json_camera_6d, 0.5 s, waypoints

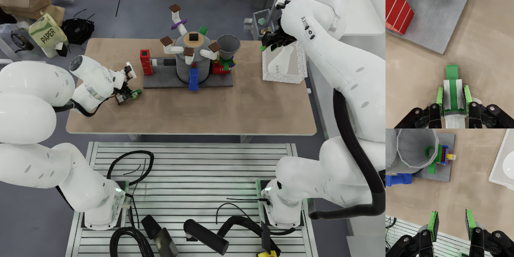R 303 -324 939, -30 19 93, 94 -10 32, 41. L -305 -172 1167, 38 19 91, 48 80 -36, 28. Camera 1009, 2 -42 -91
{"right": {"position": [0.303, -0.324, 0.939], "rotation": [-0.155, -0.977, 0.147, 0.941, -0.100, 0.324], "gripper": 0.041}, "left": {"position": [-0.305, -0.172, 1.167], "rotation": [0.795, -0.568, -0.212, 0.476, 0.801, -0.363], "gripper": 0.028}}

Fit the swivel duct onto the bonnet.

{"right": {"position": [0.206, -0.314, 0.881], "rotation": [-0.585, -0.799, 0.135, 0.735, -0.453, 0.504], "gripper": 0.058}, "left": {"position": [-0.263, -0.184, 1.111], "rotation": [0.866, -0.413, -0.282, 0.344, 0.901, -0.264], "gripper": 0.000}}
